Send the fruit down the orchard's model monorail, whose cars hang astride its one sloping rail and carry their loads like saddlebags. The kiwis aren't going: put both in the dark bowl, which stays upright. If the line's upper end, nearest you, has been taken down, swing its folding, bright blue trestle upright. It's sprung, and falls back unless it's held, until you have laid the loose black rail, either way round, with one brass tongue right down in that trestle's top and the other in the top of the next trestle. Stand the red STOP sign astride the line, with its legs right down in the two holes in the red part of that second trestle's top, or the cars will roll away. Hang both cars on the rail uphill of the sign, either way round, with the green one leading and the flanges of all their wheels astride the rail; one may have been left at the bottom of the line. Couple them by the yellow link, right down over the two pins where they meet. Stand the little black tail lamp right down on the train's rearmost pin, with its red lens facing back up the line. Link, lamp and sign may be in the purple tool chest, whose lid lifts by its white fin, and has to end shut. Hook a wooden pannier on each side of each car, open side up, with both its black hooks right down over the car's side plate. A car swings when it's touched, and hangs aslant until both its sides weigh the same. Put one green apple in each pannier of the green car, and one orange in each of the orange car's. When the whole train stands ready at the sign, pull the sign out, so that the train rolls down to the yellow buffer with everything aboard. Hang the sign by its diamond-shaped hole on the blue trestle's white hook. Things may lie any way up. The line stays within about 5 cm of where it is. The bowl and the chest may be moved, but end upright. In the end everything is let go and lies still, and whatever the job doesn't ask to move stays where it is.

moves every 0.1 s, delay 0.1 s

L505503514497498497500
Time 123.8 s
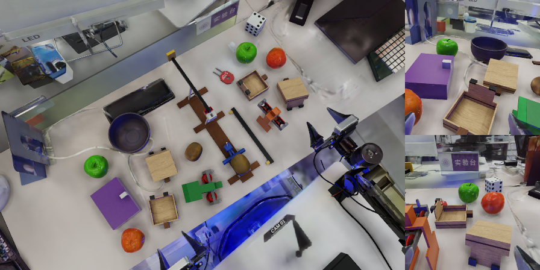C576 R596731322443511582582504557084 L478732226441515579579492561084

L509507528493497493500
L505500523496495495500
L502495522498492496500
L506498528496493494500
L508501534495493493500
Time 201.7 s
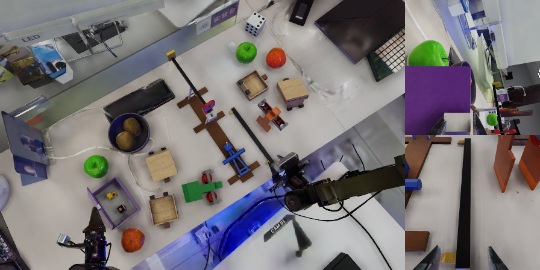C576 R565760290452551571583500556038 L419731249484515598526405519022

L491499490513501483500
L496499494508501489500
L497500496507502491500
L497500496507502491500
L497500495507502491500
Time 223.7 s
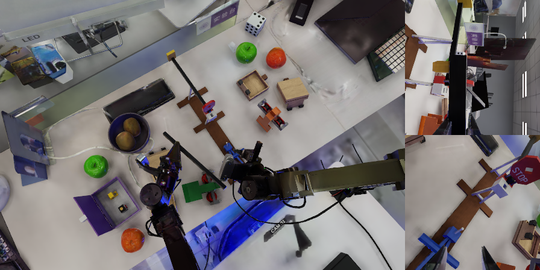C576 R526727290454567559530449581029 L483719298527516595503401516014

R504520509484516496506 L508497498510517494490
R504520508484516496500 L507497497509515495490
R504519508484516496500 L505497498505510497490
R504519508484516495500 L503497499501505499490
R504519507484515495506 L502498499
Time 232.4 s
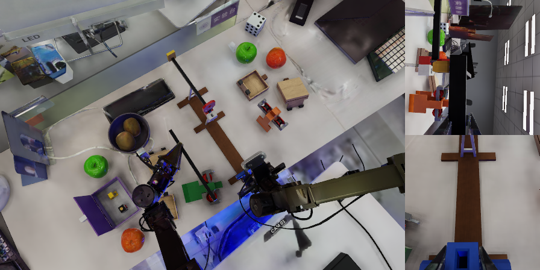C576 R538739282460568561584500555024 L486718297547503588497400504014

R505503490502500501500
R506503490502500501500
R506503490502500502500
R504503493
R502503496
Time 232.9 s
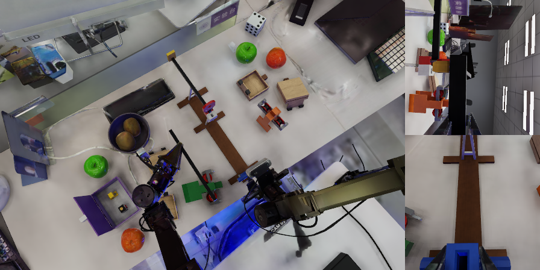C576 R540739278457563565584500555024 L486718297547503588497400504014

R501503497
R501503497
R501503497
R501503497
R501503497
R501503497
R501502497
R501502498
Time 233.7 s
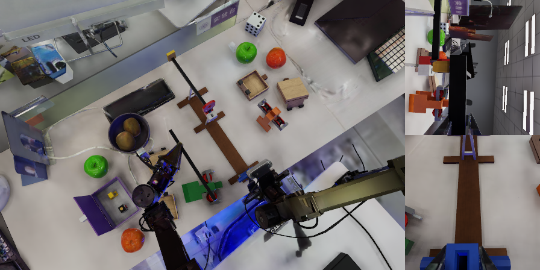C576 R541739278457562565584500555024 L486718297547503588497400504014

hold
hold
hold
L513501507
L525503514
L523503513
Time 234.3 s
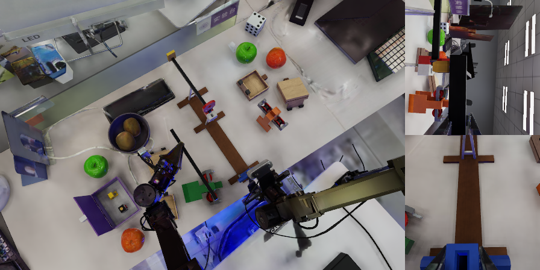C576 R541739278457562565584501555024 L488719298547503588497400505014

L520505515
L521508519
L528510523
L519506516
L516506516
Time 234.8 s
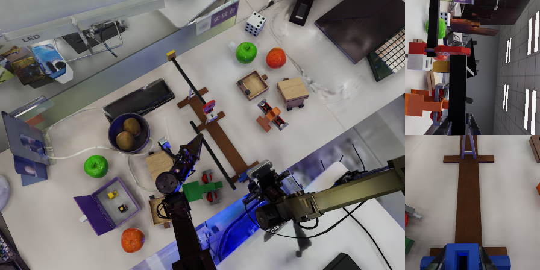C576 R541739278457562565584501554024 L502722306549504587497400506014

L517507518502497501490
L521508519
L518506516
L509503511
L505502509
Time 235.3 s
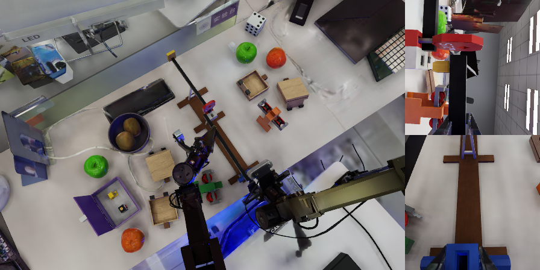C576 R541739278457563565584501554024 L512725312548503587498400505014

L506502509
L506502509
L506502507
L504502506
L503501507
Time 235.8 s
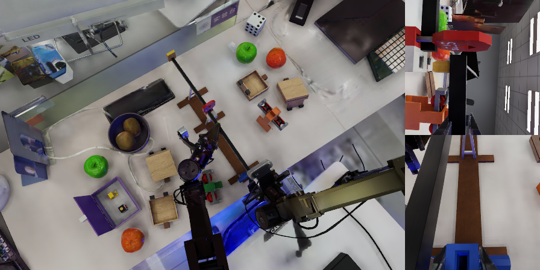C576 R541739278457563565584501554024 L515727315548504588498400505014

L504502507
L504501506
L501501504
L499500503
L498499502
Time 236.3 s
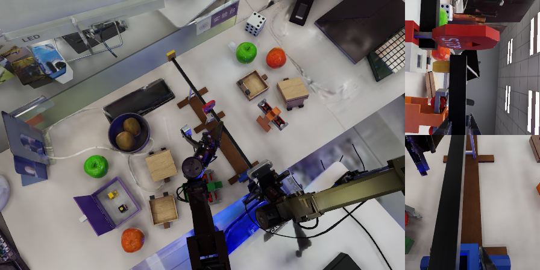C576 R541739278457563565584501554024 L518727317548504588498400505014

L498499502
L498499502
L498499502
L498499502
L498500502
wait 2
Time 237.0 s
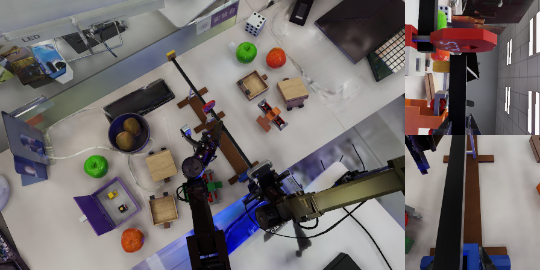C576 R541739278457563565584501554024 L517727317547503588498400504014

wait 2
L500502500
L499503501
L499505501499500501490
L500505501
L500507501
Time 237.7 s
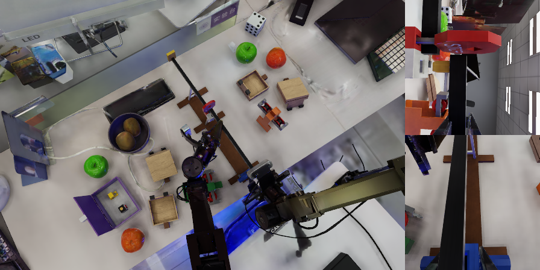C576 R541739278457563565584501554024 L517728318547503588499400504014

L500509500
L500508500
L501506499
L501508499
L500508499
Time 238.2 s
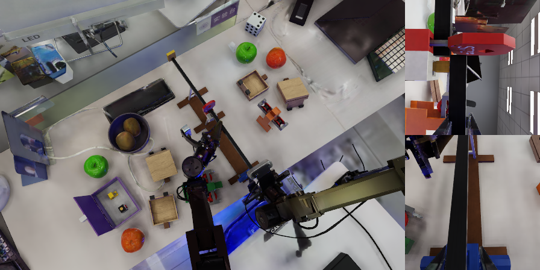C576 R541739278457563565584501554024 L517731318547503588499400504014

L500510499
L500513499
L500514499
L500500500500500500490
hold
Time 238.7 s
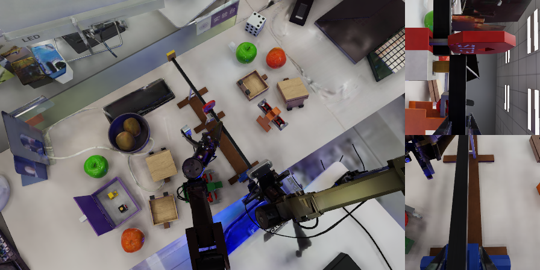C576 R541739278457563565584501554024 L517731318547501588499400502014

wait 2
L499501499497499501490
L499500498495498502490
L499500498496498502490
L499498499
hold
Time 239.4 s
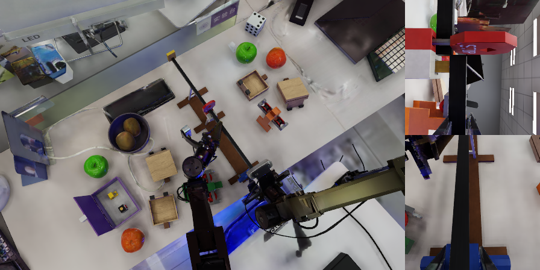C576 R541739278457563565584501554024 L517731318546505589501400506014

hold
L500501499
L500503499
L500505499
L500508499
L500507499
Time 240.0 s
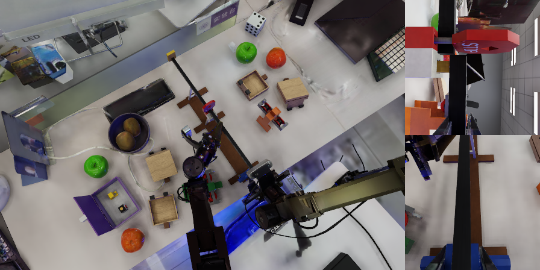C576 R541739278457563565584501554024 L517732317546505589501400505014

L500509499
L500511499
L500510499
L500509499
L500509499
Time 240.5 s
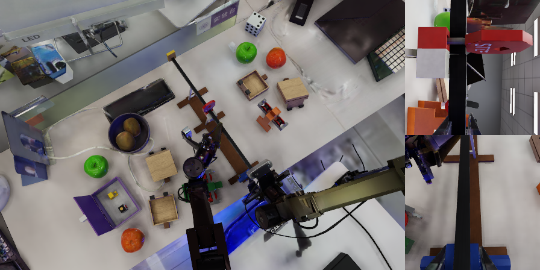C576 R541739278457563565584501554024 L517734317546505589501400505014

L501510499
L500513499
L500516499
L500516499
L500516499
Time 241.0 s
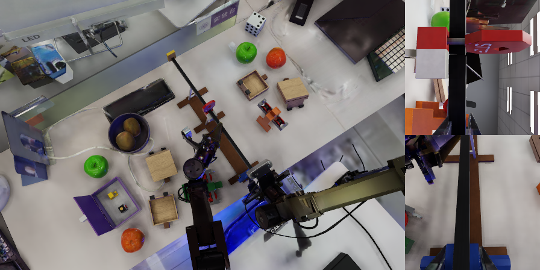C576 R541739278457563565584501554024 L517734317546502589499400503014

L500516499497500501490
L500516499497500501490
L500516499497500501490
L500516499497500502490
L500516499496500502490
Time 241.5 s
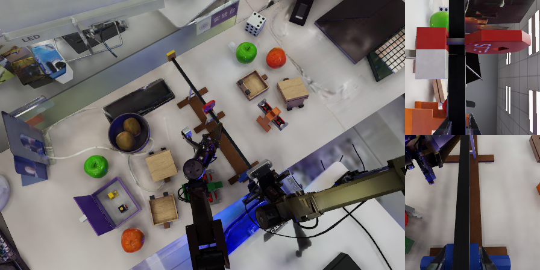C576 R541739278457563565584501554024 L517734317546501589499400502014

L501516499496500502490
L501516499496500502490
R500501500500500500521 L500509499498500501490
R500501500500500500521 L500502500499500500490
R499493504504501502513 L500502500499500500514
R497487507506502504500 L500503499
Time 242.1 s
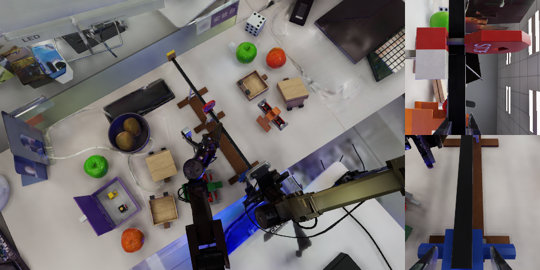C576 R542743276459568560583500556043 L517734317546502589499400502014

R503479499506502504500 L500504499499500500515
R508470491506502504500 L500503498499500500505
R511459497506502505500 L495503489
R512452509507502505500 L490503479
R507460514508502505500 L491500482
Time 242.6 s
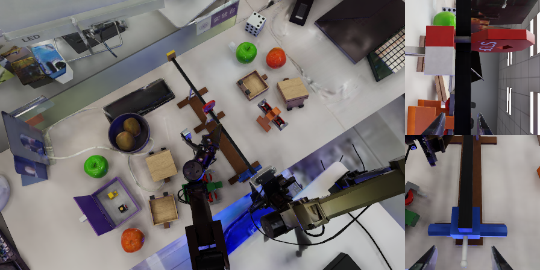C576 R546737271460570559583500556044 L516735315546503589499400504029

R506468524508501505500 L495498485498499501500
R506471535507501504500 L499500485493498502500
R506469542506500504500 L498502484490496503500
R502476528506499504500 L498505490492497502500
R504485528506498503495 L499507492491497502500
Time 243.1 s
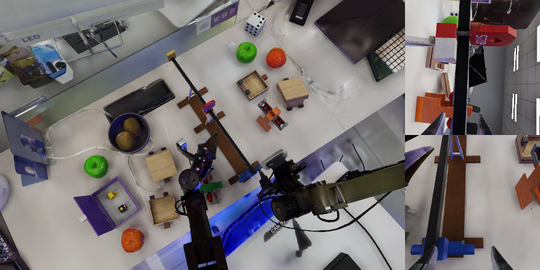C576 R550727281459569559583501556044 L513734308542510590501401510029

R508490535505498503495 L501507491489496502500
R510488544505499503500 L501505490487494503500
R504487531506499503500 L501507493490496502500
R505490530505499502500 L501509493489496502500
R509494536505499502500 L501509492488495502500
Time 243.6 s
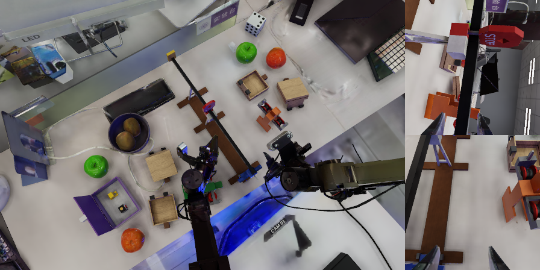C576 R555728293457571556581502559040 L513734305535524591504403524029

R512494543505499502500 L501506491487494502500
R506491531506499502500 L502506494490497501500
R506492531506498502500 L501506494489496502500
R510494538505499502500 L501506492488495503500
R513495544505499501500 L502504491487494503500
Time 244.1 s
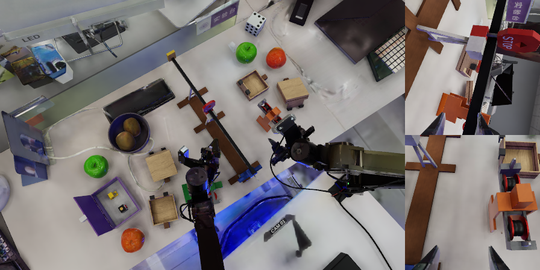C576 R560731306456574551578503562040 L513735302527540588505408540029

R507492531506499501500 L501505493490496502500
R507492530506499501500 L501507491487495502500
R510494536506499501500 L502508488483493503500
R508492530507501501500 L502508485480491504500
R502490516507501500500 L502510483478490503500
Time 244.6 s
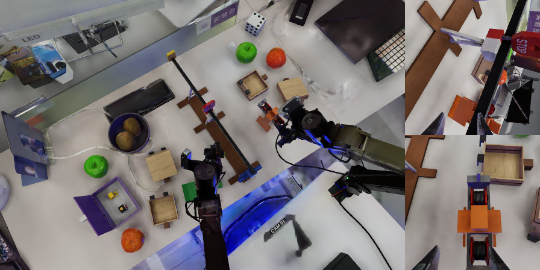C576 R566733319454575548576505565040 L514735299516557581506418557029

R500489511507502500500 L502512481478489504505
R501489511507502501500 L502513479478489504505
R501489511507503501500 L501514478478489504505
R501489511508503501500 L501516478477489504500
R501488511508503501500 L501519476477489504500
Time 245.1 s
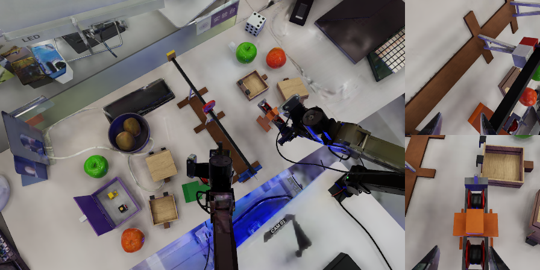C576 R565733320453575547575505566040 L515737292500579561502439579035

R501489511507503501500 L502519474477489504500
R501488511507503501500 L501519473477489504500
R502488511508504501500 L502520472477489505500
R502488511508504500500 L502521470477489505506
R502488512507504501500 L501520470478489505506
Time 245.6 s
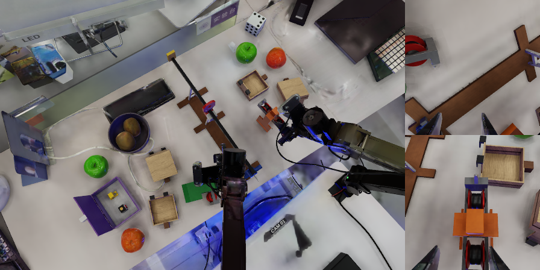C576 R565733320453575547575505566040 L517743283487593533492466594037

R502489512507504501500 L499514478484492504500
R501489511507503501500 L499513480486493504500
R501488511507503500500 L500512481487493504500
R501488511507504500500 L501512481486494503500
R502489511507504500500 L500510483488495503500
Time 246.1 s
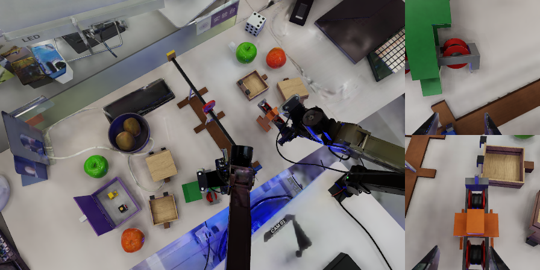C576 R565733320453575547575505567040 L518747276480597512484485597041

R503489511507504501500 L499508484490495503500
R503489511507503501500 L499508485490496503500
R502490511507503501500 L499508486490496503500
R502490511507504500500 L499508486490496503500
R502489512508504500500 L499507486491496503500
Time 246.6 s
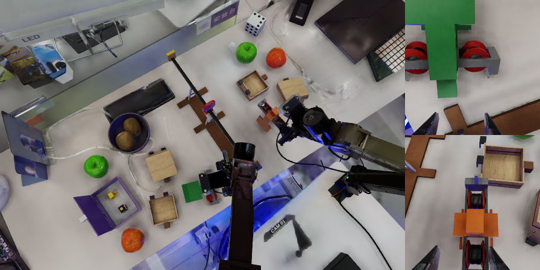C576 R565733320453575547575505566040 L519750273477597500478495598041

R502489512507504501500 L498505488494498502500
R501489512507504501500 L498503491496499502500
R501489511507503501500 L498503493496499502500
R501488511507503501500 L498502494497499502500
R501488511507503501500 L498502493497499502500
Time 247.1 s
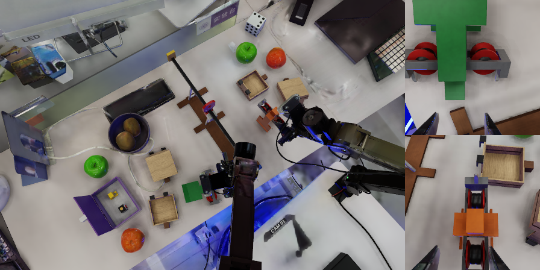C576 R565733320453575547575505566040 L519751271476597497477498597041

R502488511508504501500 L498503493496499501500
R502488512508504501500 L498503493496499501500
R502488512508504501500 L498502493496499501500
R501489511507504501500 L498503492496499501500
R501489511507504501500 L498503493496499501500
R502489512507504501500 L498503493497499501500
R502489512507503500500 L498504493496499501500
R501489511507503500500 L498503493497499501500
R501489511507504501500 L498503493497499501500
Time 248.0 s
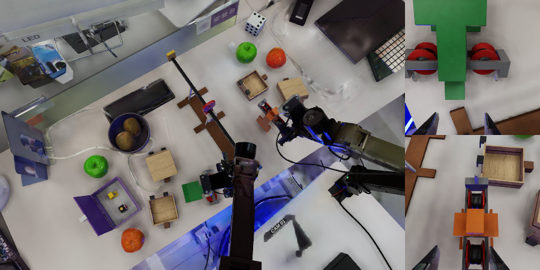C576 R565733320453575547575505567040 L519751271476597496477498597041

R502489511507504501500 L499503493497499501500
R502489511507504501500 L499502494497499501500
R502489511507503501500 L498502494497499501500
R502489511507503501500 L498502493497499501500
R501489511507503501500 L498502493497499501500
R501489511508504500500 L498502494497499501500
R502489511508504500500 L498502494497499501500
R502489512507504501500 L498502494497499501500
R502488512507504501500 L498502494497499501500
R502488512507504501500 L498502494497499501500
R502489511507504501500 L499502494497500501500
R501488511507503501500 L499502496
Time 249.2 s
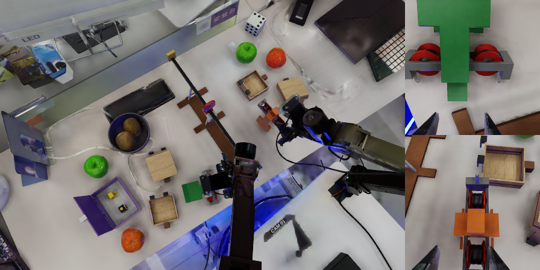C576 R565733319453575546574505567040 L519751270476597495476499597041

R501488511507503501500 L499501497
R502489511508504501500 L499501498
R502488512508504501500 L499501498
R502488512507504501500 L499501499
R501488512507504501500 L499501499
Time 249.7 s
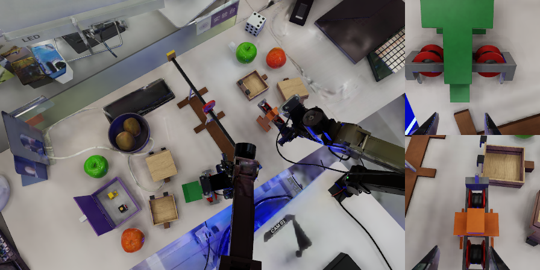C576 R565733319453575547574505567040 L519751270476597494476500597041

R501488511507504501500 L499501499
R501488511507504501500 L497510498
R502488512507503500500 L496517497
R502488512507503500500 L496518498
R502489511507504501500 L496515500
R502490511507504500500 L497512501
R502489511507504500500 L498511500
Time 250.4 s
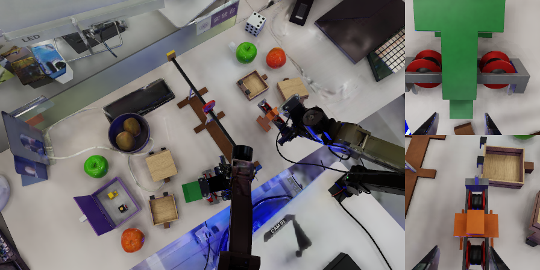C576 R565733320453575547574505567040 L517757269475597493476500597041

R502489511507503501500 L498509500
R502489511507504501500 L497509500
R502489511507504501500 L497509500
R502489511507504501500 L497509499
R502489511507503501500 L499506500
